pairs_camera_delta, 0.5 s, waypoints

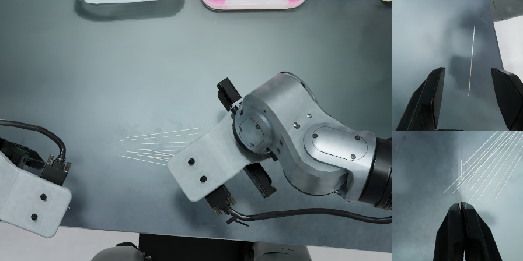R 35 24 690, -22 24 94, -55 -83 8, 0. L -186 62 673, 21 19 96, -42 90 -9, 45. Camera 717, 1 -9 -100

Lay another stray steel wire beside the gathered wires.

R: position x=-47 y=-24 z=-2 rotation rx=+0.7 ry=+2.4 rz=+16.7 | L: position x=-3 y=+2 z=+0 rotation rx=-0.3 ry=-0.3 rz=-0.2 grip=-1
